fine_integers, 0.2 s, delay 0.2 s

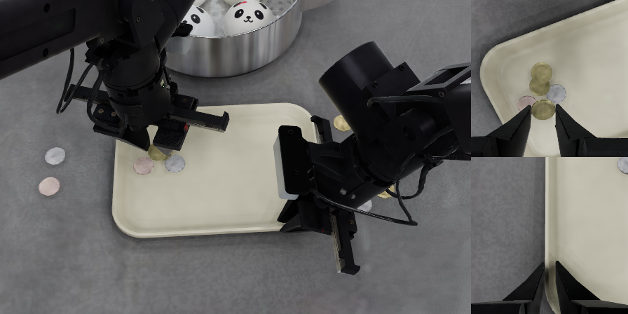R 267 -51 20, 1 52 -85, 100 -2 0, 10. L 362 89 43, 6 -7 -100, -36 -93 5, 23. Camera -33 31 620, 54 -4 -84, -8 -100 0
26705,-5082,2044,-19380,-18883,-5403,960,36186,8851,4270,30244,-5693,1046,2292

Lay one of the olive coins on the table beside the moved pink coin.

26690,-5058,2069,-19370,-18879,-5406,260,35970,8837,4491,30258,-5639,1022,1618
